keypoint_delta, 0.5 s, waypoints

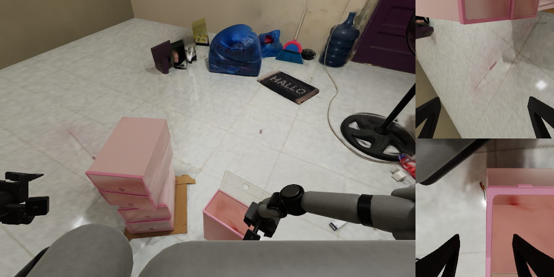R 173 748 275, -3 100 -8, -83 2 56, 53. L -497 533 306, 9 66 74, -7 75 -66, 89. Base. Camera 1047, 0 72 69, 100 1 0

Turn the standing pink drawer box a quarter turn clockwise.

R500516501505500497497501503 L500500500500503497501497503 B500500500
